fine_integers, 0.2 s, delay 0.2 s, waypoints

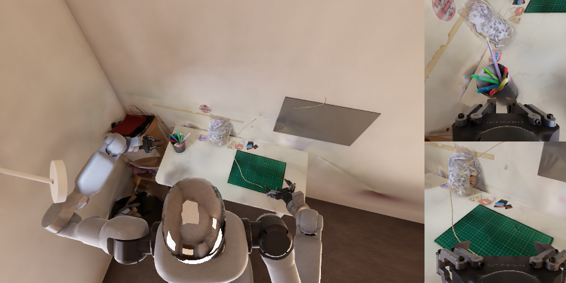R 297 -347 163, 79 21 -58, 25 -97 -1, 102. L 541 229 171, 41 -55 -73, -90 -15 -40, 17. Camera -121 -45 1330, 50 0 -87, -4 -100 -2
29738,-34707,16291,-26645,-3404,-13755,10180,54085,22944,17089,20175,-19753,11045,1698

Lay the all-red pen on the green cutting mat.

29738,-34707,16291,-26645,-3404,-13755,10180,57182,22786,15622,17462,-22700,9863,1583
